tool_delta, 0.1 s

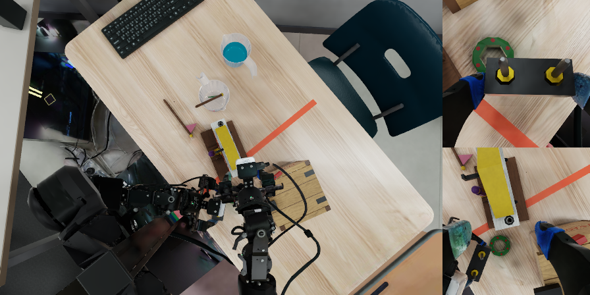R 54 854 -9, -11 83 54, 99 2 17, 61. L -9 1017 -114, 64 75 -19, -19 -8 -98, 80. Camera 1074, 0 100 6, 100 0 0

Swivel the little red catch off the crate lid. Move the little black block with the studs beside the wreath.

R508491519508502487501 L517522515491505512480
